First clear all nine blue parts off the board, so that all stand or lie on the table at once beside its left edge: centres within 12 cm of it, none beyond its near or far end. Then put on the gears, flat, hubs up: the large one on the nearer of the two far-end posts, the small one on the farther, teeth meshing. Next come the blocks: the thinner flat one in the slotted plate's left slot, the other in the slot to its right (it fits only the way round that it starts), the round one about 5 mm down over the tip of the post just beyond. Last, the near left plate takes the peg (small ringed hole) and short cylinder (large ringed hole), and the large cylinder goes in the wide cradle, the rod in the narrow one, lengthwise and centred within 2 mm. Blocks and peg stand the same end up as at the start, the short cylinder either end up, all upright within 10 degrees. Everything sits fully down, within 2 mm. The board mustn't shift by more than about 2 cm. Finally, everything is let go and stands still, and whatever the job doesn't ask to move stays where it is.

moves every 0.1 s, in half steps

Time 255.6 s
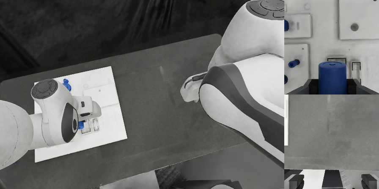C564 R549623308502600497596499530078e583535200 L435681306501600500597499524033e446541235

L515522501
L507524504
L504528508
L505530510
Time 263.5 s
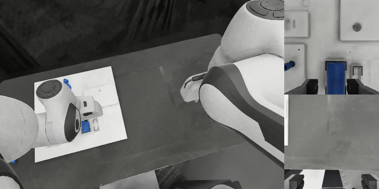C564 R549623308502600497596499530078e583535200 L433683307500600499596500527037e446543238

L419436446
L412462437
L412478435
L416486436
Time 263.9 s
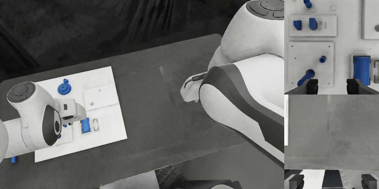C564 R549623308502600497596499530078e583535200 L419678301500600499596500527037e442539231

L445488450
L448488455
L446488454
L432488450
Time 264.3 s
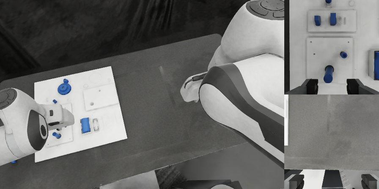C564 R549623308502600497596499530078e583535200 L409678296500600499596500526037e439539229

L447488457
L443488456503502497495
L441490455505502497495
L432490452505502497495
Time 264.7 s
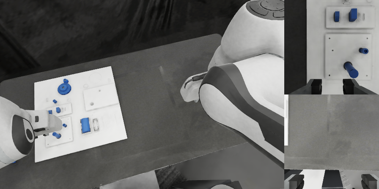C564 R549623308502600497596499530078e583535200 L399678290500600499596500526029e436539228

L448490461504502499496
L441492461504502499494
L439496463504502499495
L427498461504502499506
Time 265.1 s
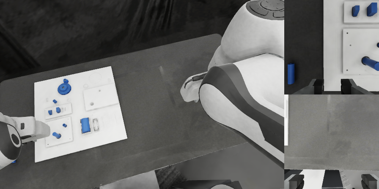C564 R549623308502600497596499530077e583535200 L389678285501600499597500526022e433539226

L442498470
L438508471
L434518471
L425526471
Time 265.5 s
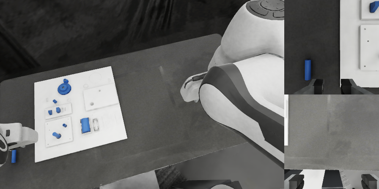C564 R549623308502600497596499530077e583535200 L379678279500600500597500526022e429539225

L425540471
L434546476
L447546482
L461540491
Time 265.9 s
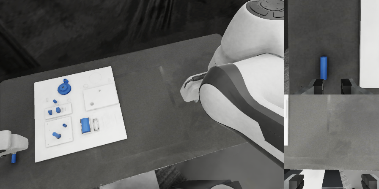C564 R549623308502600497596499530077e583535200 L370683275502600498597499526022e423543227

L473536499
L482534503506502502500
L486530504506502502500
L488528504506502502500
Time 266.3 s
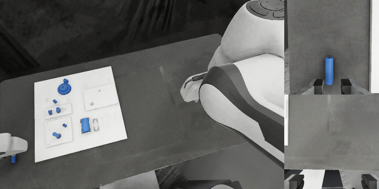C564 R549623308502600497596499530077e583535200 L368688274502600498597499526022e420546229

L491526503506500502500
L492520504508500503500
L494518504508500503500
L494518504508502503500
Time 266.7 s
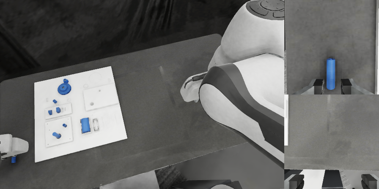C564 R549623308502600497596499530077e583535200 L367690274502600498597499526022e418548231

L494518504506502502500
L496514505506502502500
L496510505506500502500
L496506507506500502500
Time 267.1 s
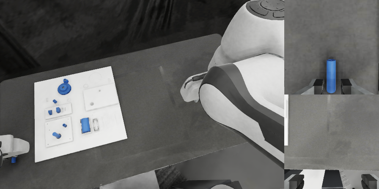C564 R549623308502600497596499530077e583535200 L367692273502600498597499526022e417549232

L496502505506500502500
L496502505506500502500
L496502505506500502500
L499502504506500502500
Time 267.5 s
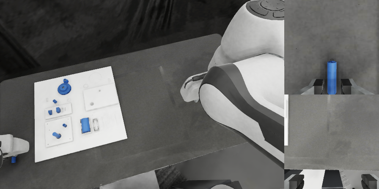C564 R549623308502600497596499530077e583535200 L366692274501600499597499526022e417549232

hold
hold
hold
hold
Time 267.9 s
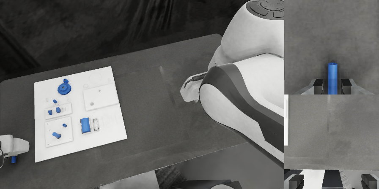C564 R549623308502600497596499530077e583535200 L366693274501600501597499526022e416550232

L503498497
L503498497
L503498497
L501506496
L499514497
L498516499
L498520499
L497522501
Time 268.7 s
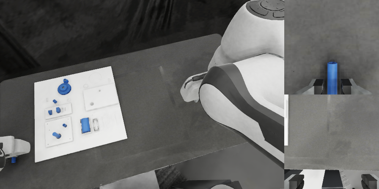C564 R549623308502600497596499530077e583535200 L366694274501600501597499526022e415550232

L497522501
L497520501
L497518503
L496514505
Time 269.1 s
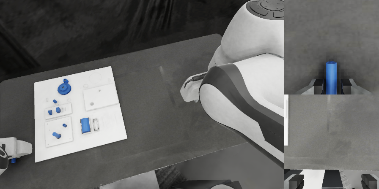C564 R549623308502600497596499530077e583535200 L367697273501600501597499526022e414552233

L496508505
L494506506
L494504506
L494504506
L494504506
L494504506
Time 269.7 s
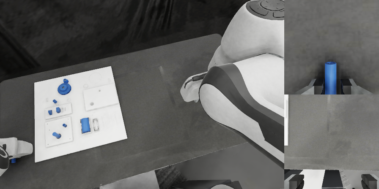C564 R549623308502600497596499530077e583535200 L367697273501600501597499526022e414552234

L494502504
L497502503
hold
hold
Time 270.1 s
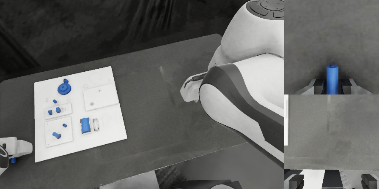C564 R549623308502600497596499530077e583535200 L366698274500600501597499526022e414553234

hold
hold
L500498500500502500495
L500498500500502500495
L500498500500502500495
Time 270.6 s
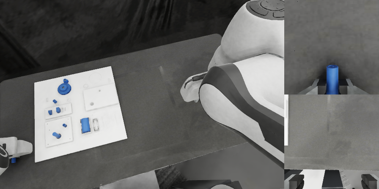C564 R549623308502600497596499530077e583535200 L366698274500600501597499525015e413553234

L501498498500500500495
L501498498500500500495
L501498498500500500495
L503478499500500500508
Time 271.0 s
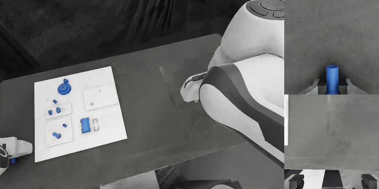C564 R549623308502600497596499530077e583535200 L366698274500600501597499525014e414552234

L505458497
L511420499
L519386500
L544358506
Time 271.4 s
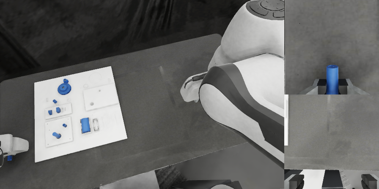C564 R549623308502600497596499530077e583535200 L365690276500600502597499525014e417548231

L566342510
L601352515
L626368519
L630404516496496501500
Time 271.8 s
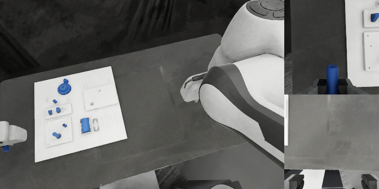C564 R549623308502600497596499530077e583535200 L376670282501600503597499523014e430538221

L625432512496496501500
L613454510496494501500
L584472501496494501500
L582480502496494501500
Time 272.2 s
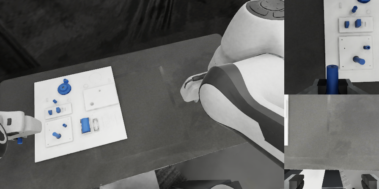C564 R549623308502600497596499530077e583535200 L391663287501600503597498523014e439533216

L582484506496494501500
L593484512496494501500
L580486508496496501500
L583488509495496503500
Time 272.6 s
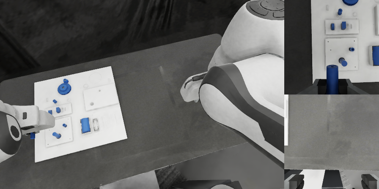C564 R549623308502600497596499530077e583535200 L402662291502600503597498523014e442532215

L585490510495496503500
L593490512495494503500
L578492507495494503500
L580492508495494503500
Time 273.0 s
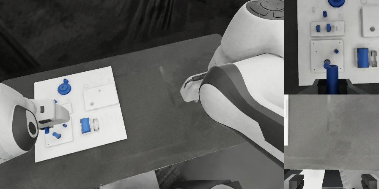C564 R549623308502600497596499530077e583535200 L414662296502600503597498523014e445532215

L579492510495496503500
L589494513495496503500
L573494508497496503500
L575494510497494503500
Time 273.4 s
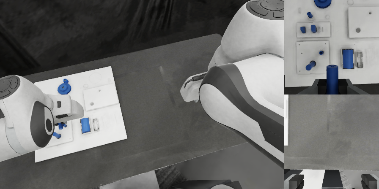C564 R549623308502600497596499530077e583535200 L425662299502600503597497523014e447532216

L576494513497494503500
L584494520497494503500
L568494517497496503500
L571502522496496505500
